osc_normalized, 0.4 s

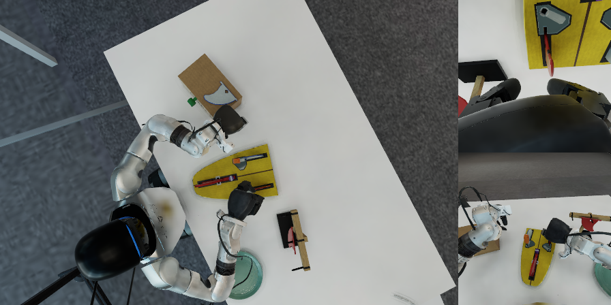R 332 -71 119, 50 -18 -85, 33 95 -1, 31, tips -24 62 122, -24 107 123, -53 48 55. L 346 160 159, -4 -32 -95, 99 9 -7, 27, tips 24 64 121, 29 108 118, 58 47 55. Camera 298 64 1049, 2 4 -100, 92 -40 0

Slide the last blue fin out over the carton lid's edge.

[0.004, 0.043, -0.044, 0.014, -0.045, 0.096, 0.25, 0.000, 0.000, 0.000, 0.000, 0.000, 0.000, 0.000, 0.000, 0.000, 0.036, 0.278, 0.014, 0.190, 0.032, 0.382, 0.84, -0.011, 0.040, -0.009, -0.009, -0.031, -0.007, 0.000, 0.000, 0.000]
